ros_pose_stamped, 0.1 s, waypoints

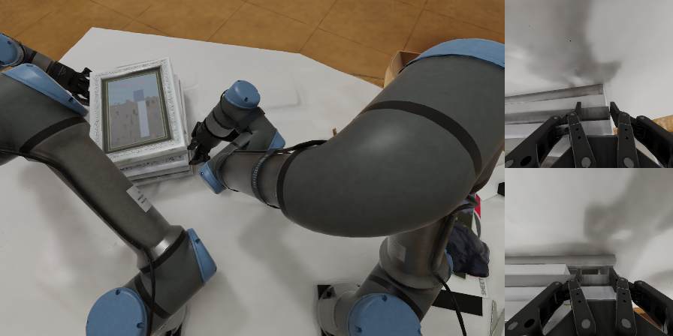R 439 200 56, -12 57 -81, -98 -21 -1, 50. L 672 540 54, -1 -69 -72, 100 -2 0, 51. Camera 79 -5 754, 42 1 -91, 2 -100 0
right_pose: {position: {x: 0.4387, y: 0.1996, z: 0.0564}, orientation: {x: -0.740, y: 0.598, z: 0.237, w: 0.197}}
right_gripper: {position: 0.0501}
left_pose: {position: {x: 0.6717, y: 0.5395, z: 0.0539}, orientation: {x: 0.663, y: 0.650, z: -0.264, w: 0.260}}
left_gripper: {position: 0.0510}

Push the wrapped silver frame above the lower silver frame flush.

right_pose: {position: {x: 0.4377, y: 0.1996, z: 0.0564}, orientation: {x: -0.743, y: 0.594, z: 0.238, w: 0.196}}
left_pose: {position: {x: 0.6674, y: 0.5378, z: 0.0561}, orientation: {x: 0.663, y: 0.651, z: -0.265, w: 0.259}}
left_gripper: {position: 0.0496}
